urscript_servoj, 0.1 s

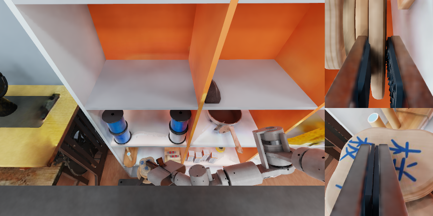R joints -52 94 -16 -80 -18 43 107, 304 76 -89, 48 69 -54, 53 -72 -44, 0. L joints -64 -99 133 -37 -11 -64 117, 247 118 -191, 86 -50 -14, -12 7 -99, 9. Torso joints 13. Base. Camera 62 0 660, 64 0 -77, 0 -100 0
servoj([-0.9015, 1.6330, -0.2708, -1.3986, -0.3148, 0.7500, 1.8715]) # right
rq_move(255) # right
servoj([-1.1193, -1.7207, 2.3178, -0.6441, -0.1997, -1.1127, 2.0468]) # left
rq_move(231) # left
set_torso([0.013])
set_base([0.000, 0.000, 0.0000])

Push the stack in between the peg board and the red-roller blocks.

servoj([-0.8982, 1.6326, -0.2686, -1.3946, -0.3011, 0.7442, 1.8733]) # right
servoj([-1.1254, -1.7231, 2.3212, -0.6356, -0.1956, -1.1232, 2.0496]) # left
rq_move(255) # left
set_base([0.000, 0.000, -0.0002])
